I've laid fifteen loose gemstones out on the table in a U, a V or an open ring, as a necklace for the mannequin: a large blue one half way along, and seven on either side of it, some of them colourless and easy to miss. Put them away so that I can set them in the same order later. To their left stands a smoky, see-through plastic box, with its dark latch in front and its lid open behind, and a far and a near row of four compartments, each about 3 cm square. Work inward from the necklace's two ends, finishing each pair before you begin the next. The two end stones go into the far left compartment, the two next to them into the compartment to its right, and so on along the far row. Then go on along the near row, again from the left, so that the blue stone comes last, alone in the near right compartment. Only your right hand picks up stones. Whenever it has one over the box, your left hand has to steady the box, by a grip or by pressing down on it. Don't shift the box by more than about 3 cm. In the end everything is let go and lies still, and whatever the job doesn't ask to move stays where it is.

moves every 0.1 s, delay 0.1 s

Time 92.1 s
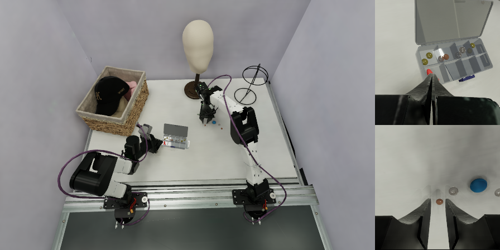C558 R526731399502598519598501481021 L466727366558531575580462454000

R499491490498495499500 L499516489492501501500
R499491490498496499500 L499516488492501501500
R499497491499497499500 L498516489492501501500
R499503494 L498516489492501501500
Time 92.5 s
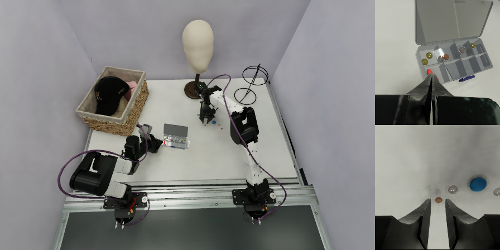C558 R526731398503598518599500484021 L466727366558531575580462454000

R500506497 L498515489492501501500
R501510497 L499516489492501501500
R502509498 L499516489492501501500
R501507499 L499515489492501501500
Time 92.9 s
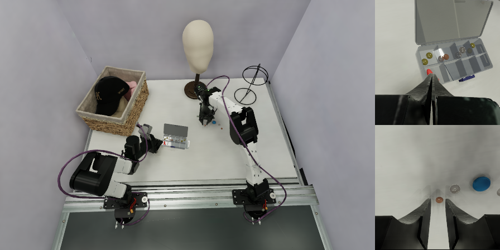C558 R525733397503598517599500486021 L466727366558531575580462454000

R501503500 L498515489492501501500
L498516489492501501500
R501502499 L498516489492501501500
R502502498 L499516489492501501500
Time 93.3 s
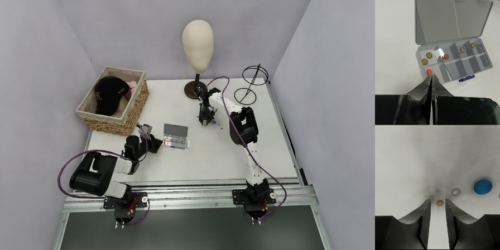C558 R525734398503598518599500486021 L466727366558531575580462454000

R502501498 L499515489492501501500
R502501498 L499516489492501501500
R502501498 L498515489492501501500
R502501498 L498516489492501501500
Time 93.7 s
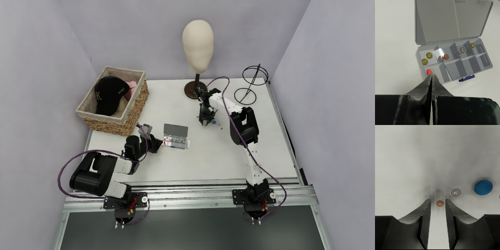C558 R525734398502598519599501486021 L466727366558531575580462454000

R502501498 L498515489492501501500
R502501498 L499516489492501501500
R501501498 L499515489492501501500
R501501498 L499516488492501501500
R501501498 L498516489492501501500
R501503498499500500480 L498516489492501501500
R501505498499500500480 L498516489492501501500
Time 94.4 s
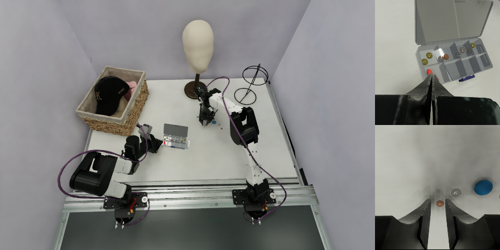C558 R525734398502598519599501486017 L466727366558531575580462454000

R501505498499500499487 L499515489492501501500
R502505498498500499492 L499516489492501501500
R502490498498500499492 L499515489492501501500
R502476498498500499492 L498515489492501501500
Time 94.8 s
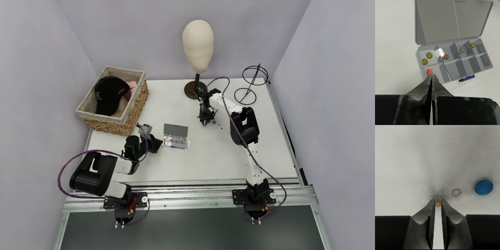C558 R525734398502598519599501486009 L466727366558531575580462454000

R497457492499501500492 L498516489492501501500
R491440489502502503492 L498515489492501501500
R478442468505504505492 L499515489492501501500
R465446447506505507492 L499516489492501501500
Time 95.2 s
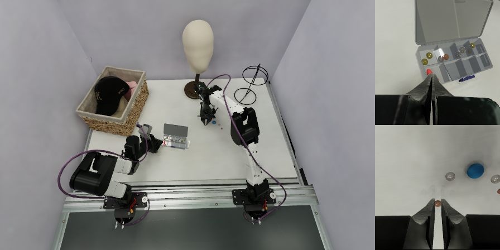C558 R526727394504599515599499485009 L466727366558531575580462454000

R449460433507506508492 L499515489492501501500
R438477432507507509492 L498515489492501501500
R426491451507510510492 L498515489492501501500
R418499468506512510492 L498515489492501501500
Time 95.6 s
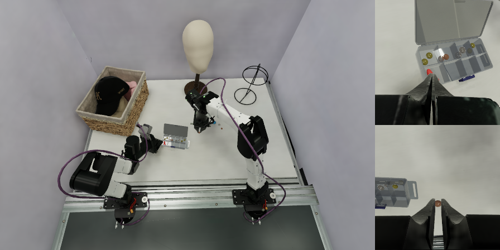C558 R513715372500598519599503485009 L466727366558531575580462454000

R411501490507514511492 L499515489492501501500
R406504504507514511492 L499515489492501501500
R423515511506513509492 L499515489492501501500
R445524510504511507492 L498516489492501501500
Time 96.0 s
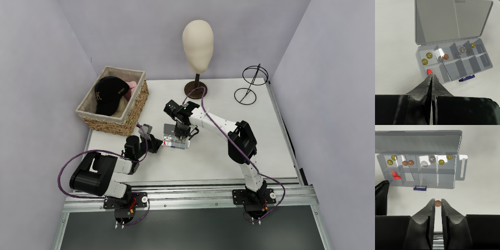C558 R488715364493597525597512480009 L466727366558531575580462454000

R473520508502509504492 L498515489492501501500
R483509510503507504492 L498516489492501501500
R487501512503505504492 L499516489492501501500
R488500510503503504492 L499516488492501501500
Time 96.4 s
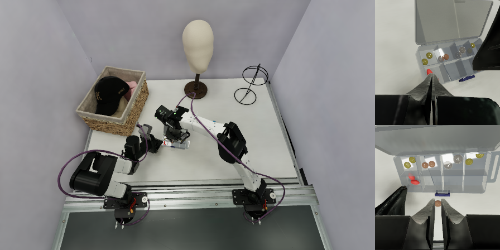C558 R480721363493596526596514474009 L466727366558531575580462454000

R489500510503502504492 L499516489492501501500
R489500509503502503492 L498515489492501501500
R491508508501502501492 L498515489492501501500
R494516505499501499492 L498515489492501501500
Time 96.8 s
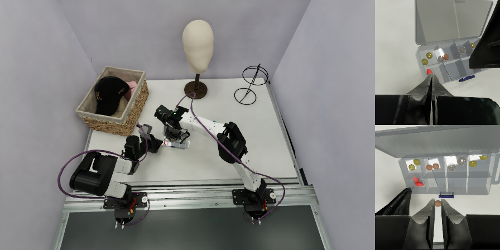C558 R479721365492596527595516472009 L466727366558531575580462454000

R498520502498501497492 L499516489492501501500
R502520499497500497492 L499515489492501501500
R501512499 L499515488492501501500
R501505500 L498515489492501501500
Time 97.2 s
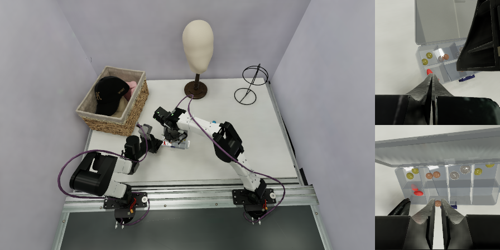C558 R478726365494596526595513471009 L466727366558531575580462454000

R501503499 L498516489492501501500
R501503499 L498516489492501501500
R502503498 L499516488492501501500
R502503498 L499515489492501501500
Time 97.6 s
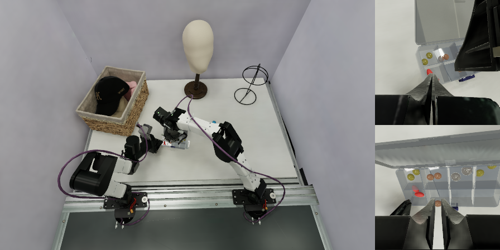C558 R477727366494596526595514471009 L466727366558531575580462454000

R502503498 L499516489492501501500
R502503498 L498516489492501501500
R502503498 L498515489492501501500
R502503498 L498515489492501501500
R502502498 L499515489492501501500
R502502498 L499516489492501501500
R501501499 L499516488492501501500
L498516489492501501500
L498515489492501501500
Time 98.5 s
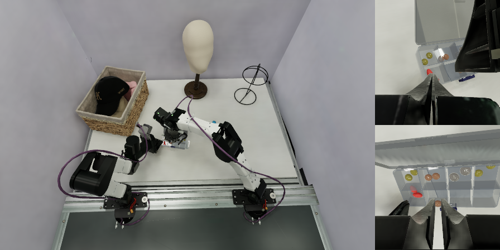C558 R478727365495597525595513471009 L466727366558531575580462454000

L498515489492501501500
R500503500500500500514 L499515489492501501500
R500505499500500499508 L499516489492501501500
R500492499500500499506 L499515489492501501500
R500477500 L498516489492501501500
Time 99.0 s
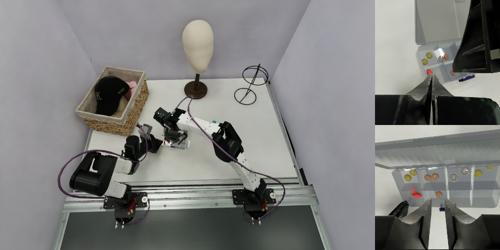C558 R478728365495597525595513471018 L466727366558531575580462454000

R514463501500498499500 L498515489492501501500
R528452502500496500500 L498516489492501501500
R556460503498494498508 L499515489492501501500
R578463505498491498508 L499516489492501501500
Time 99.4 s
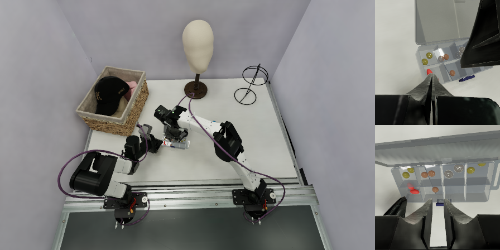C558 R482724366497597523595510472017 L466727366558531575580462454000

R589469511498489499506 L499516489492501501500
R588476518499486499500 L498515489492501501500
R579483529500483500500 L498515489492501501500
R575488534499481500500 L498516489492501501500
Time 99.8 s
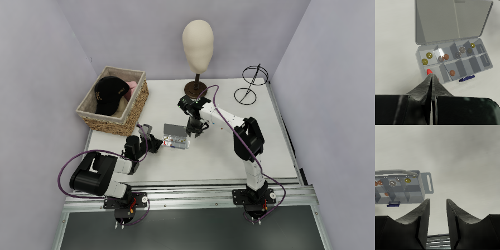C558 R510717370500599517597504475023 L466727366558531575580462454000

R572492538499480499500 L499515489492501501500
R573493540499480499500 L499515488492501501500
R568506539498480498500 L499516488492501501500
R562518538498480498500 L498516489492501501500
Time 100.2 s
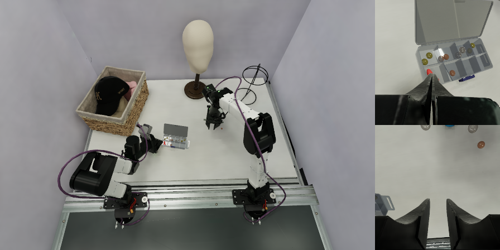C558 R535717382500599514599502484023 L466727366558531575580462454000

R541531528498481498500 L498516489492501501500
R521536518498483499500 L498515489492501501500
R504522512501486500500 L499516489492501501500
R494510507502490501500 L499515489492501501500
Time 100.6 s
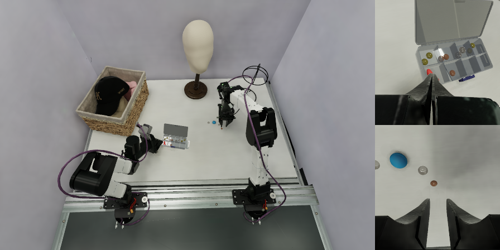C558 R551727390502600508600498496023 L466727366558531575580462454000

R493502504502493501500 L499515489492501501500
R493498503502495502500 L498516489492501501500
R494498501502496501500 L498516489492501501500
R494498501501497501500 L498516489492501501500
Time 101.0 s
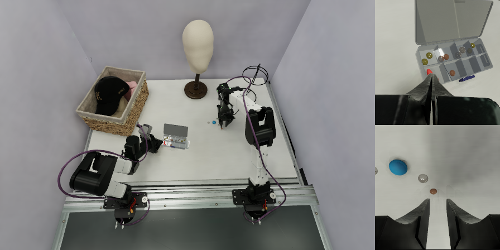C558 R551729391501600509600499501023 L466727366558531575580462454000

R494504500 L499516489492501501500
R496510500 L499515489492501501500
R498513501 L499516489492501501500
R500515500 L498515489492501501500
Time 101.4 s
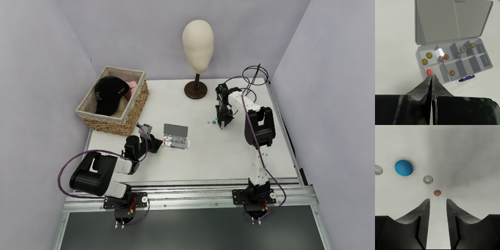C558 R550730391500600510600499503023 L466727366558531575580462454000

R500512501 L498516489492501501500
R500510501 L498516489492501501500
R500507501 L499515489492501501500
R500505501 L499515489492501501500
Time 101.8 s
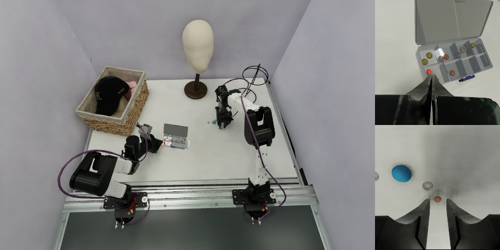C558 R550733391500599510600499503023 L466727366558531575580462454000

R500504500 L499515489492501501500
R501504499 L498515489492501501500
R501504499 L498515489492501501500
R501503499 L498515489492501501500
R501503499 L499516489492501501500
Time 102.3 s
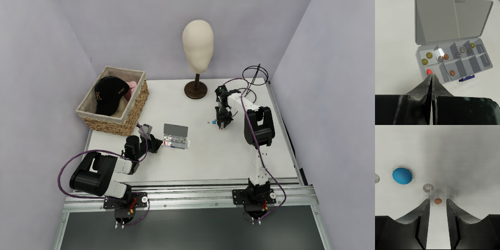C558 R550733392500599511600499503023 L466727366558531575580462454000

R501502499 L499515489492501501500
L499515489492501501500
L498516489492501501500
L498516489492501501500
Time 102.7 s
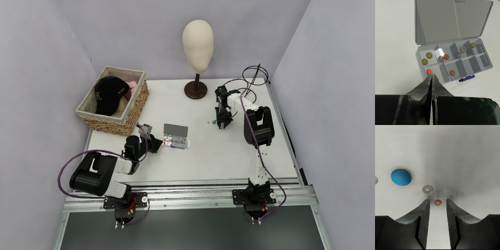C558 R550734391500600510600499503023 L466727366558531575580462454000

L498515489492501501500
L499516488492501501500
R500502500500500500477 L499515489492501501500
R500504500500500500477 L499515489492501501500
R500504500500500500485 L498516489492501501500
R502504500500500499492 L498516489492501501500
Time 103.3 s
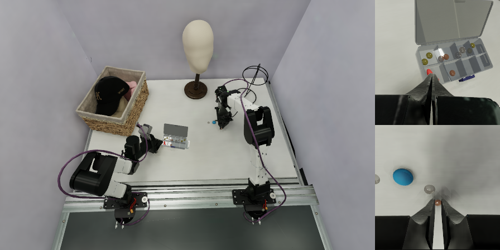C558 R549734391499600510600500503009 L466727366558531575580462454000

R502490500500500499492 L498515489492501501500
R502475499501500499492 L499515489492501501500
R494457494501502500492 L499516488492501501500
R485439491503504501492 L499515489492501501500
R460435482506507503492 L498515489492501501500
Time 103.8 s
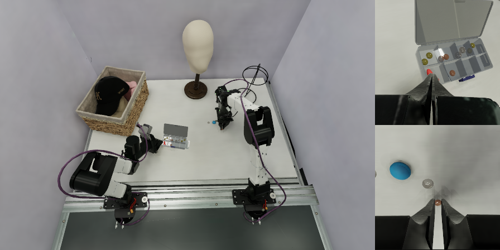C558 R549732389500600506600500503009 L466727366558531575580462454000

R439436470509509505492 L498516489492501501500
R423451459509511506492 L498515489492501501500
R418467455508514506492 L499515489492501501500
R420483457507517506492 L499515489492501501500
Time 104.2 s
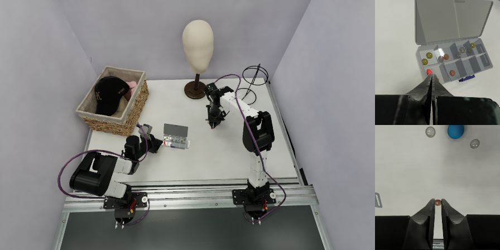C558 R531718381496599513600504501009 L466727366558531575580462454000

R420490465507520506492 L499516488492501501500
R417489478509521506492 L498516489492501501500
R413487488510522507492 L498516489492501501500
R410490501510521508492 L498515489492501501500
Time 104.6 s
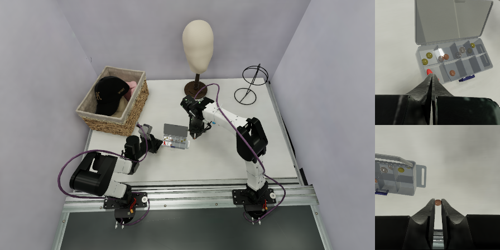C558 R505717366493599516599508492009 L466727366558531575580462454000

R411496506509521507492 L499516489492501501500
R435507507507519504492 L499516489492501501500
R455515507506517503492 L499515489492501501500
R482510506505513501492 L498515489492501501500
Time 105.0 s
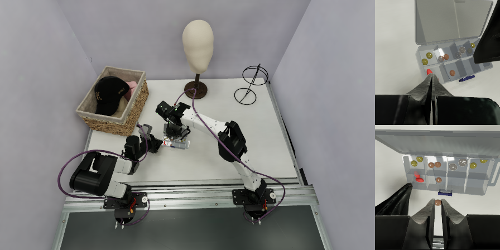C558 R478719365489597523597516481009 L466727366558531575580462454000

R492499510505510501492 L498515489492501501500
R496491513506507502492 L498516489492501501500
R496490512506505502492 L499516489492501501500
R496490511505504502492 L499515489492501501500
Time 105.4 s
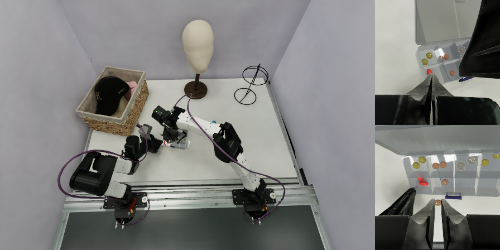C558 R476723364491597523596515474009 L466727366558531575580462454000

R496490511505503502492 L499515489492501501500
R497498509504503500492 L498516489492501501500
R499508506502502498492 L498515489492501501500
R501517503499501497492 L498515489492501501500
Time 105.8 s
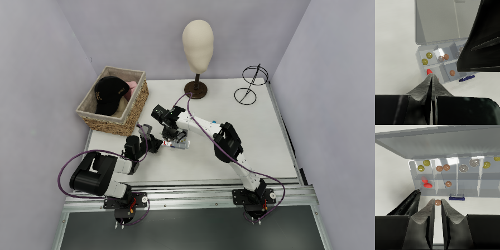C558 R475722366491596527595517472009 L466727366558531575580462454000

R503522500497500496492 L499516488492501501500
R502516499498500497492 L499516488492501501500
R501508499 L499515489492501501500
L498515489492501501500
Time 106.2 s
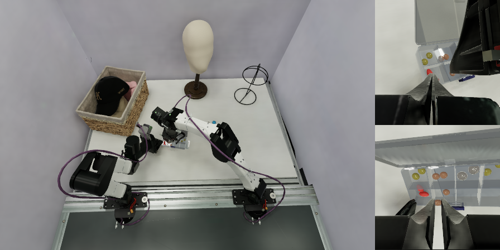C558 R475727366495597525595513471009 L466727366558531575580462454000

L498515489492501501500
L498515489492501501500
L499515489492501501500
L499515489492501501500
L499515489492501501500
L498516489492501501500
L498515489492501501500
L498516489492501501500
L499516489492501501500
L499515488492501501500
R502505500499500499514 L499515489492501501500
R501508499499500499507 L498515489492501501500
R502494499499500499506 L498515489492501501500
R502481499 L498516489492501501500
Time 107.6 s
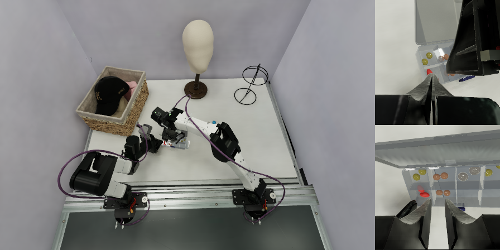C558 R475727366494596526595513471018 L466727366558531575580462454000

R515468499499497499500 L499516489492501501500
R526457501499495499500 L499515489492501501500
R553463501498491497509 L499515489492501501500
R574465502498488497509 L498515489492501501500
